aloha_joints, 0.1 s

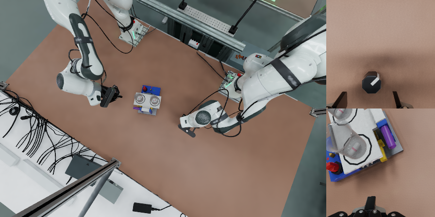R joints 0 29 27 -99 14 119 -69, 539 -188 160, -28 35 -89, 95 -2 -31, 2. L joints -1 12 -22 -140 6 150 -25, 436 325 63, 0 -1 -100, -7 -100 1, 64. Camera 594 201 971, -16 -10 -98, -51 86 -1
[-0.014, 0.210, -0.392, -2.451, 0.108, 2.622, -0.440, 0.72, 0.006, 0.509, 0.472, -1.724, 0.246, 2.074, -1.200, 0.02]

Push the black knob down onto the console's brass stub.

[-0.040, 0.290, -0.357, -2.416, 0.174, 2.653, -0.492, 0.72, -0.163, 0.615, 0.531, -1.697, 0.351, 2.035, -1.628, 0.02]
